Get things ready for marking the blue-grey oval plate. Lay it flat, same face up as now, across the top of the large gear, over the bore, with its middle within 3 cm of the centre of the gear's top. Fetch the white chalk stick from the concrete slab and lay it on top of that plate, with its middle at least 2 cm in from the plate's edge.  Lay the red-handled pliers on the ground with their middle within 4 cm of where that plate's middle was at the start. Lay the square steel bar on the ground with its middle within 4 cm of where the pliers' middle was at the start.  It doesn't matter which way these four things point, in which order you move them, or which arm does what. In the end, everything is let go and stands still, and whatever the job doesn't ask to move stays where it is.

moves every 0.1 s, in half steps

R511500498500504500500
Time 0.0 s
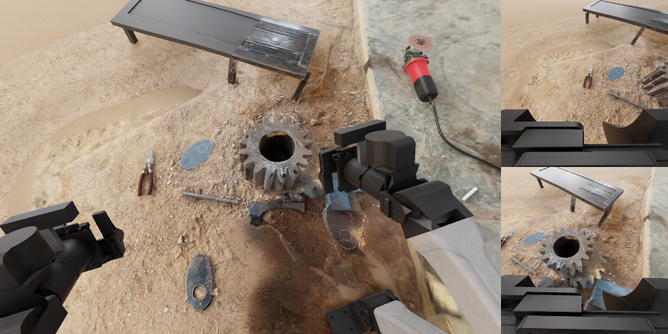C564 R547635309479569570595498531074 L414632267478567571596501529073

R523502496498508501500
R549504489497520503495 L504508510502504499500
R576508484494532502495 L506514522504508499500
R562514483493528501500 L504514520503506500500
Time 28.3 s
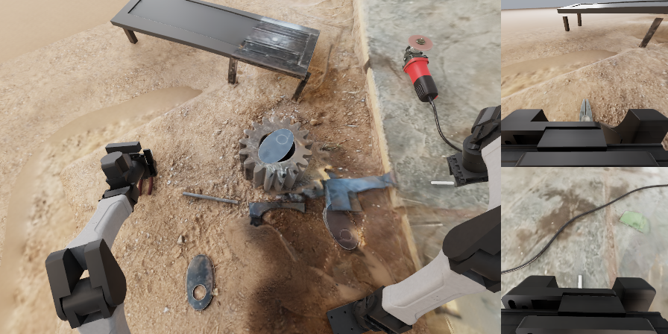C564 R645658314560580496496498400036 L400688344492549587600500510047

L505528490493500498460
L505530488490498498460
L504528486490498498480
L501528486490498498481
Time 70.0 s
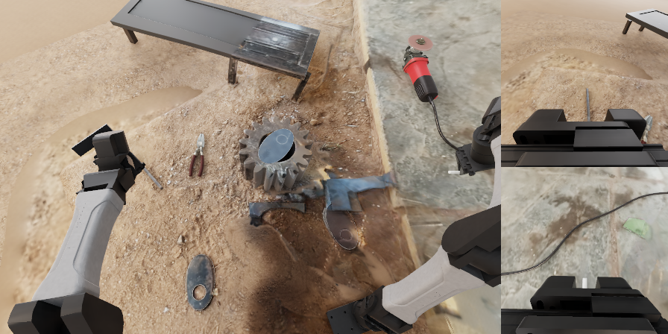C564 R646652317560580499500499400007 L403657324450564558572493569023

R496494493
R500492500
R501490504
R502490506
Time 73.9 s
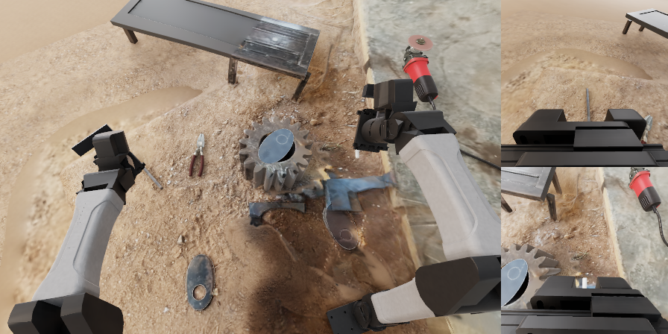C564 R568643332510583555599498486007 L403657324450564558572493569023

R396480530511442504494
R396482536511442504494
R423488530508458503494
R425494526507460502494
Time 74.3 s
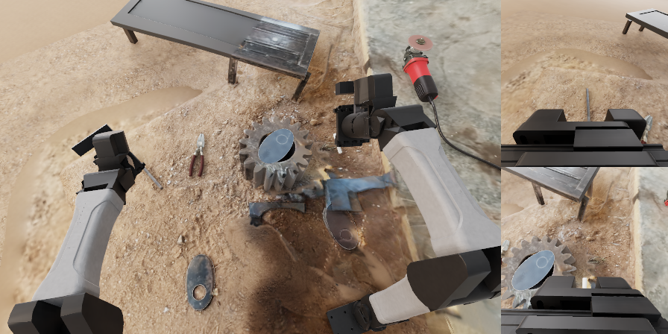C564 R555641335495582557599499510007 L403657324450564558572493569023

R419494526507460502494
R416492523507462502494
R405496522505466503494
R404498521504472502494
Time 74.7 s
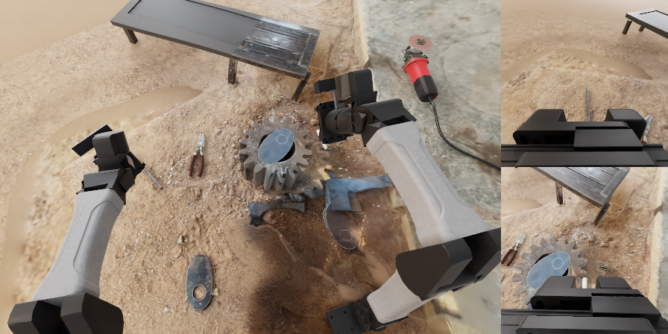C564 R543641339485581557596499526007 L403657324450564558572493569023

R402500522503474503494
R425502512501482502494
R429506507498488501494
R426510506497494500494
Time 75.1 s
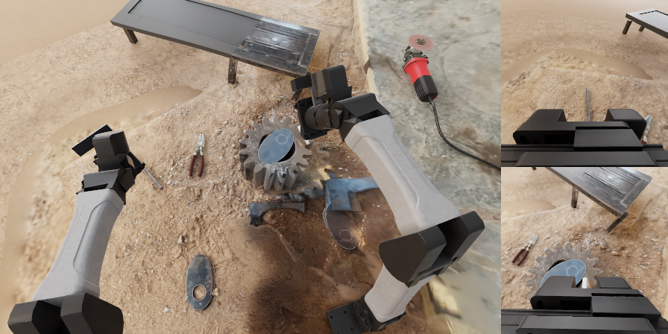C564 R530641343479580556594500535007 L403657324450564558572493569023

R413510513
R432512504
R445528498
R462538499496506495494
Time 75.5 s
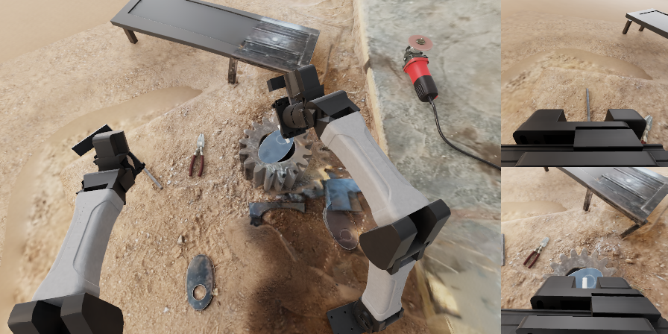C564 R517644344475580555592502540007 L403657324450564558572493569023

R467542505499508496494
R479546510500508497494
R484540509504506499494
R491538511504506499494
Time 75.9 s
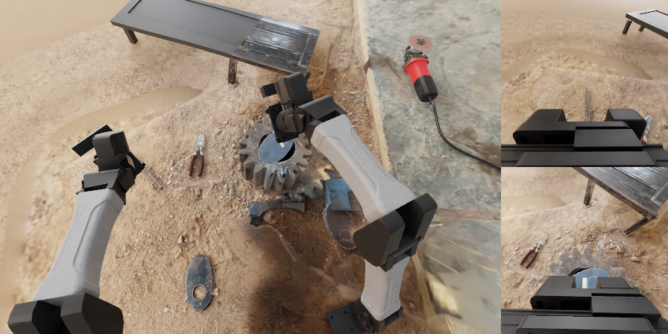C564 R515650344477582552592501539007 L403657324450564558572493569023

R497534508504506499494
R495520510507504499494
R495520510508504501494
R495518507508504501494
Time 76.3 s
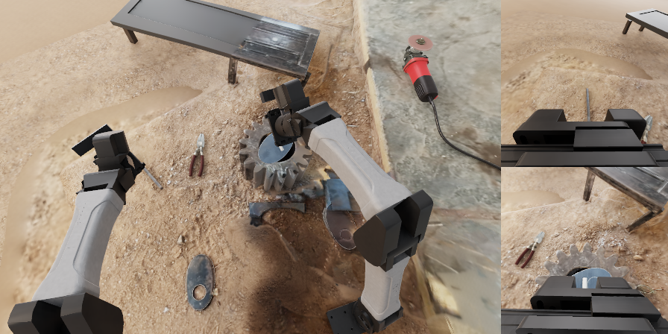C564 R515655344477582552592501539007 L403657324450564558572493569023

R495516507508504501494
R495506507508504501494
R495496510510504502494
R495494510510504502494
